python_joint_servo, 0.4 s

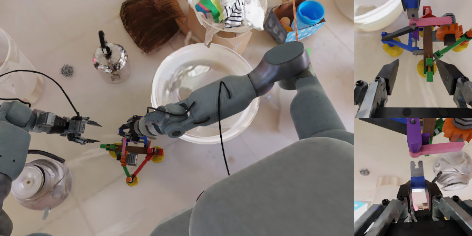R joints 2 65 -74 100 -102 22 -25, 431 154 266, 37 61 -70, -85 52 0, 20. L joints -7 -46 72 -50 -35 -39 75, 468 235 242, -27 -60 -76, -86 49 -8, 58. Camera 110 68 1198, 28 -14 -95, -44 -90 0
right.servo_j([0.030, 1.138, -1.298, 1.747, -1.778, 0.389, -0.444])
right.gripper.move(0.020)
left.servo_j([-0.122, -0.802, 1.253, -0.874, -0.610, -0.676, 1.302])
left.gripper.move(0.058)

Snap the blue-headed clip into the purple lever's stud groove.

right.servo_j([0.023, 1.150, -1.303, 1.722, -1.786, 0.388, -0.438])
right.gripper.move(0.000)
left.gripper.move(0.059)
